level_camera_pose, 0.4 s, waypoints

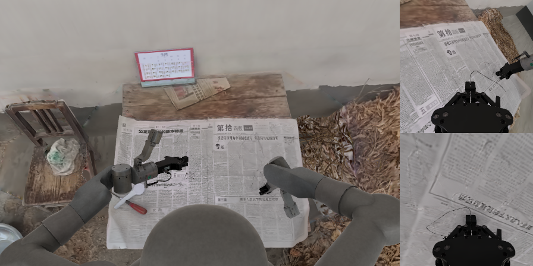R 261 1283 368, 1 100 1, -90 1 -43, 1. L -65 1119 440, 75 48 45, 66 -54 -52, 1. Camera 1293, -1 90 44, 100 1 0
R565821342501600501410501457001 L484780360575548545566446448001

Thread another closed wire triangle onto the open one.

R564809341500600501410501456000 L484780360575548545566446448000
